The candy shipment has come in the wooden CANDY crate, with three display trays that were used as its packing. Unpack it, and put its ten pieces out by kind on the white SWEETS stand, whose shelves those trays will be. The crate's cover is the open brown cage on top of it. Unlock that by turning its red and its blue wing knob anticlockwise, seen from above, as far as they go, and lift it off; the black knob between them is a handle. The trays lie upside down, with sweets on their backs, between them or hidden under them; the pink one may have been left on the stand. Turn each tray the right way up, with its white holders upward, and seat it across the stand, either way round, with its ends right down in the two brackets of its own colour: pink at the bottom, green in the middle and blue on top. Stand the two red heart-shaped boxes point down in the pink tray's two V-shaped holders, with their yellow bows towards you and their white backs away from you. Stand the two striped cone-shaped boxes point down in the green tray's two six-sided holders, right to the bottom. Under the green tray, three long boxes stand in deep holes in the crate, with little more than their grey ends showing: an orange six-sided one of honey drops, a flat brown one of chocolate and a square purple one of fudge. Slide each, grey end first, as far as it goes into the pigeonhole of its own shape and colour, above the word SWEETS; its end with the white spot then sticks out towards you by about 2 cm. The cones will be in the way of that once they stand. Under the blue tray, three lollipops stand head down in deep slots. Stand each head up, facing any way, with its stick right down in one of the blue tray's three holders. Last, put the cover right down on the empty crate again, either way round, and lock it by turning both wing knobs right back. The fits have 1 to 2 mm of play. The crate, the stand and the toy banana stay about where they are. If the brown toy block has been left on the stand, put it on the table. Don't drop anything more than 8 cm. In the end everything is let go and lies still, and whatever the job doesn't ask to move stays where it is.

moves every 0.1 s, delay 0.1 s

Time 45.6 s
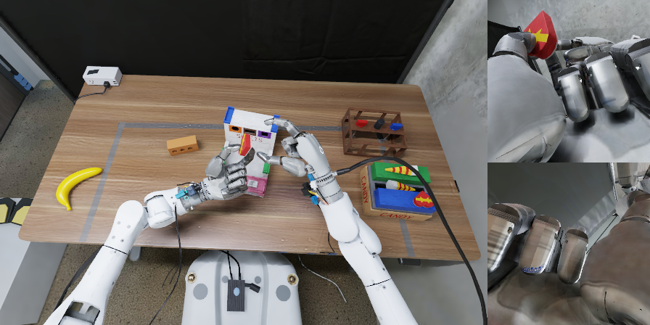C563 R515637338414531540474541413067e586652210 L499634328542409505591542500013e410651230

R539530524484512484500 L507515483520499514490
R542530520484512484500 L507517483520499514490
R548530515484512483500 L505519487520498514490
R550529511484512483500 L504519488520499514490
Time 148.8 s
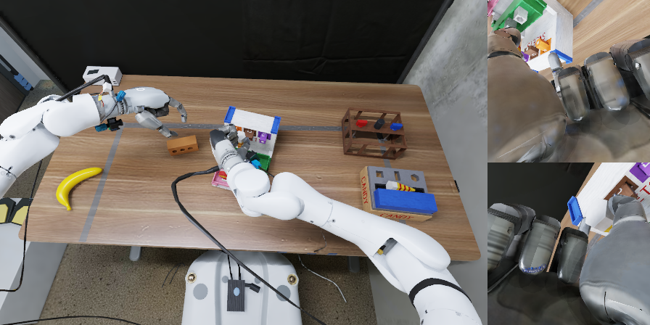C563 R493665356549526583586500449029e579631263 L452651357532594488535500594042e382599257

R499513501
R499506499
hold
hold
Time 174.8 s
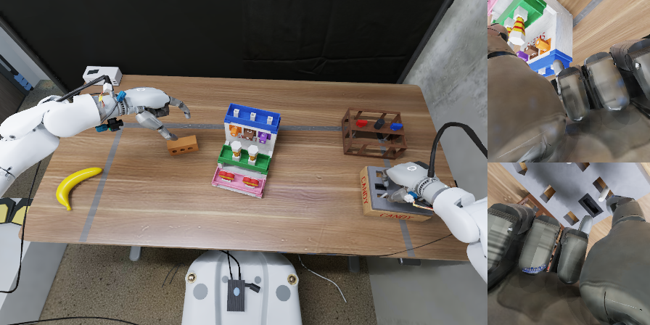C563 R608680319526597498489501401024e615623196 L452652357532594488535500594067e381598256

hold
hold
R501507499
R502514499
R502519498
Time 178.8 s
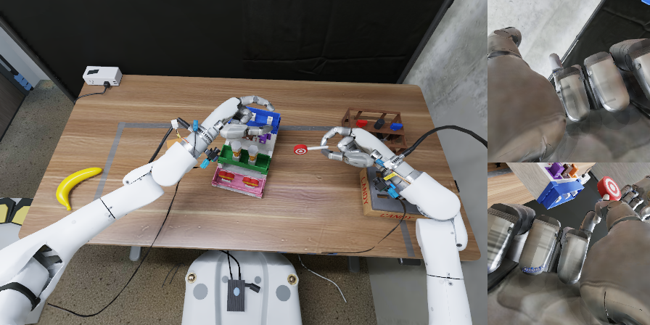C563 R550641336407537504494496400003e592648213 L518627346598519489512496599039e400629256

R504475512502500525500 L529488495494496474493
R508475512501501525500 L526489495494496474500
R513475511501501526500 L528491496494496477500
R517477510501501526500 L532492496495497480500
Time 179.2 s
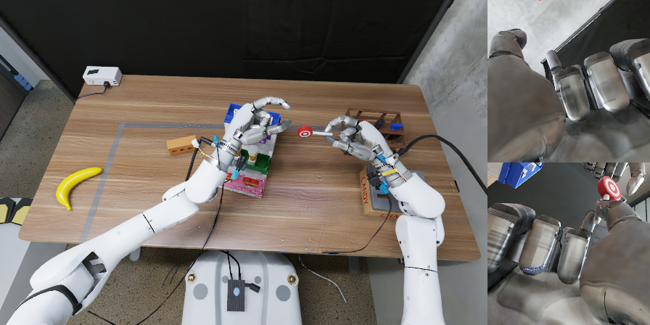C563 R552631340400501504496496400003e583653218 L527622345599484496504500600031e415640255

R521481510501501523500 L532493496497499488500
R522484509501501520500 L530494497498500495500
R514490507501501511500 L516495500
R506497504501501503500 L506497500
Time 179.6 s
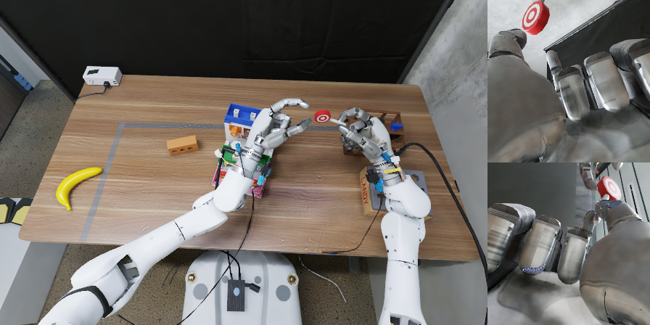C563 R559625342403475504497497400003e578654223 L537620343596474498503503600031e427645255

R503498501
R503499501
R503499501
R502499501
R502499501
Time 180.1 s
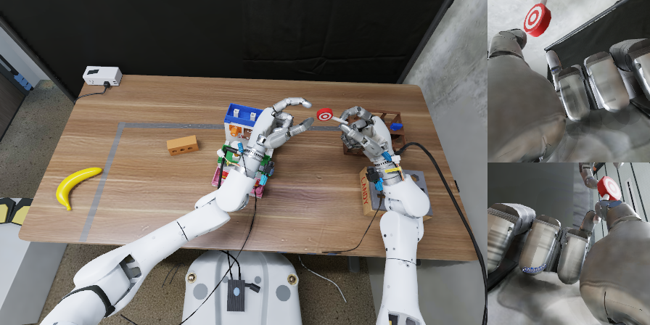C563 R559625342403475504496497400003e577654223 L537619343596474498503503600031e429645255

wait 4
L507500500501501497500
L514500499502501494500
L521499497501501495500
L523495497500501497500
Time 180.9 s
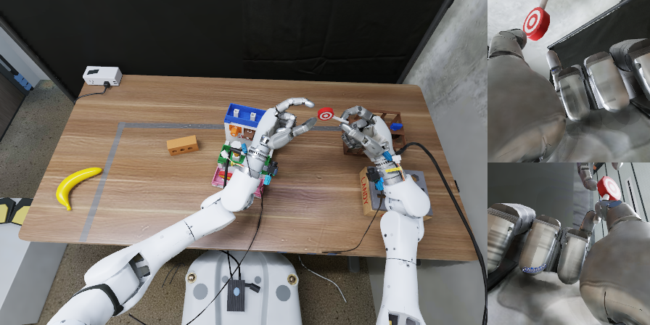C563 R559624342403475504496498400003e577654223 L541620343595469497504501600031e434645256

L517493498
L511494499
L505497500500500499489
L502499500500500500489
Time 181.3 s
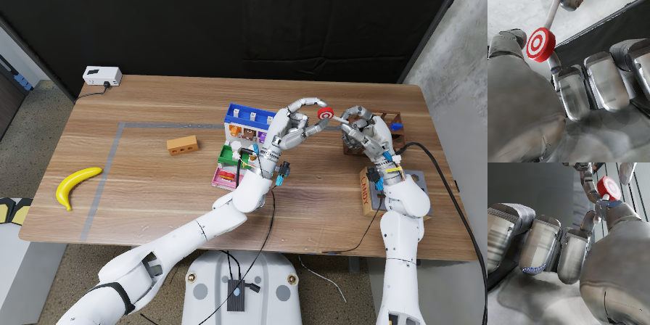C563 R559624342403475504496498400003e577654223 L546618343595468496504501600024e439645256

L500499500500500500478
L500499500500500500482
L499499500501500500495
L499499500501500500495
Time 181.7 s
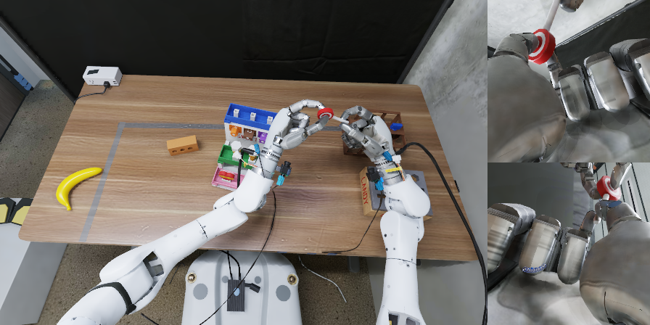C563 R559624342403475504496498400003e577654223 L546618343595468496504501600008e439645257

L499499500500500499495
hold
R500501500500500500523
R500501500500500500523
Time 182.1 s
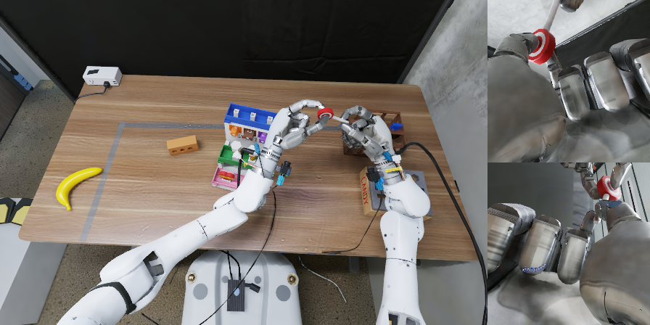C563 R559624342403475504496498400008e577654224 L546618342594467496504501600008e439645257

R500501500500500500512
hold
R510503500
R520505499
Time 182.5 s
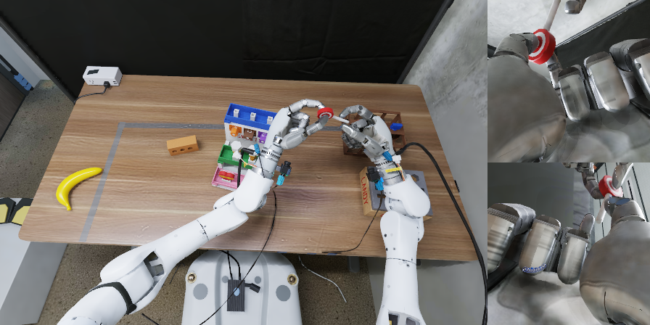C563 R560625342403475504497498400020e578654224 L546618343594467496504501600008e440645257

R526506500
R526506500
R510515503497502492500
R494524505495504484500
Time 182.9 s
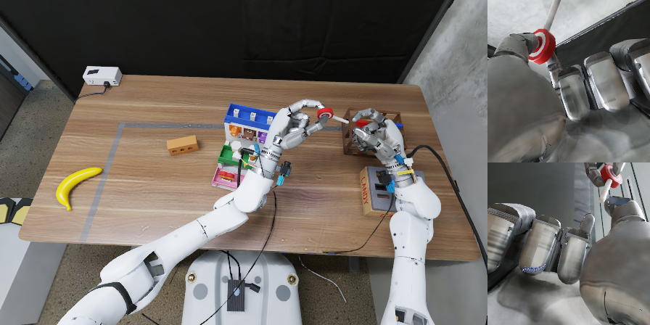C563 R569629343403479506495496400020e581653225 L546618343594467496504501600008e439645257

R488533501494504480500 L502504507499499507495
R489539499493504478500 L504507515499497514495
R495541498492504477500 L499507521499496519495
R498541497492504477500 L496508524499495522495
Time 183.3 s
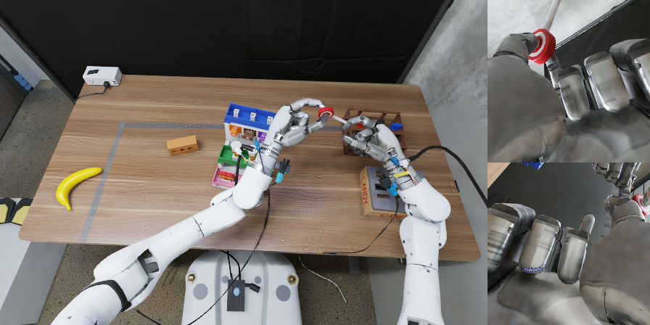C563 R566643344401510514485489402020e586651219 L548622348599483500501505600008e434642259

R504540495492505477500 L490510525500495524495
R507540493492505477500 L487510525500495524495
R513539491492504477500 L482510526499495524495
R517538490492504477500 L479510525499495524495
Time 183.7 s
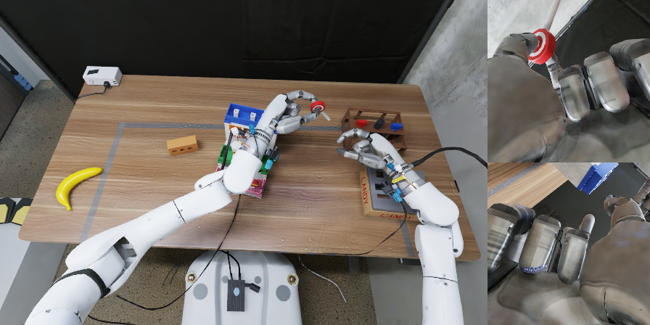C563 R569659343411543518474485405020e593648211 L545629358598518507491507599008e424635265

R524535489493505477500 L473509525500495525495
R526533486493505477500 L470508525500495525495
R531530484492505477500 L464505525500495524495
R534528482492504478500 L461503524499495524495e483472513
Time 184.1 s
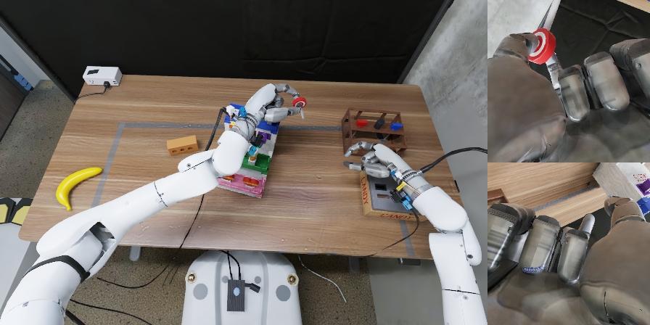C563 R580672339432571518461485409020e599643204 L534636367585551513483504598008e416625271

R539523481492505477500e513487483 L461505522499495521495
R541521479492505477500e512486483 L464506519500496518495
R542515477493504478500 L478512511501498511495
R546513476492504477500 L490513506502499504495
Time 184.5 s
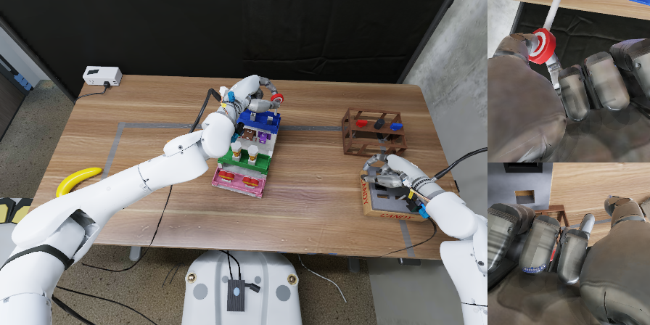C563 R597679331460591513450490414020e605637197 L522641374569570516477501597008e412618274

R548508474492505477500 L497511502
R548504472492505477500 L497507500
R545500472492504479500
R542497474493504481500
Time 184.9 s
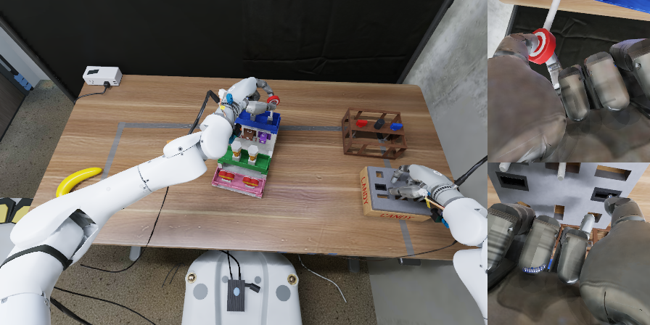C563 R617681321491600504442498419020e610629192 L521644375569571516477500597008e412618274

R524498484496502489500
R505502493498500497500
R498503497
R498501498
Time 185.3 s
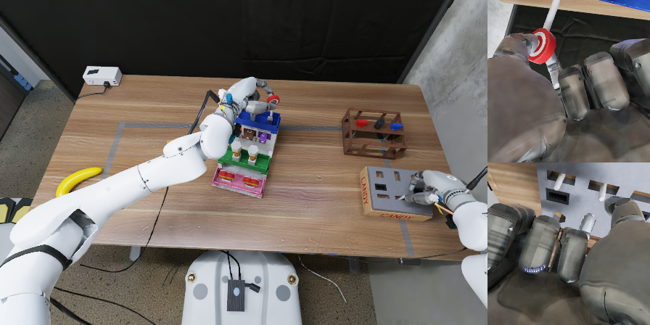C563 R624680317501600501440501420020e612625190 L521644375569571517477500597008e412618274

R499501498
R499501499
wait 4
R499507499 L500501499
R499514499 L500502498500501502495
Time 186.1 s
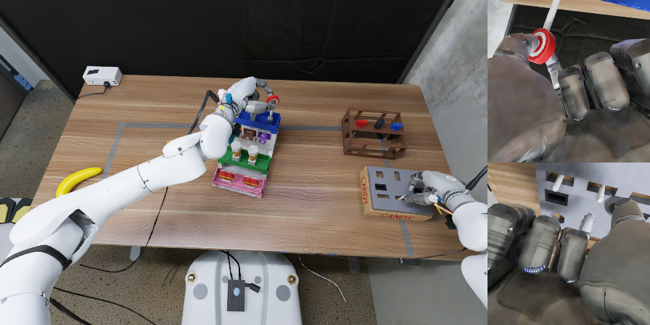C563 R623681317501600500440501420020e611626189 L521644375569571517477500597008e412618274

R500520499 L500504498
R501521499 L500504499
R501515500 L499504500
R501510501 L499505501
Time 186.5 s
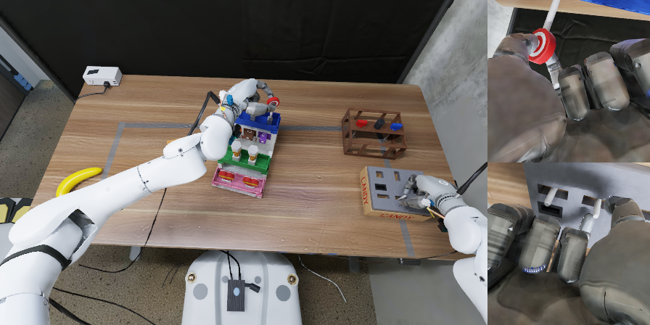C563 R623688316501600500440500420020e611627189 L521645374568572516478499598008e411618274

R501504501501501500493 L498507501
R501501501501501500493 L499506501
R500501501501500500484 L500506500
R500500501501500500486 L501507501
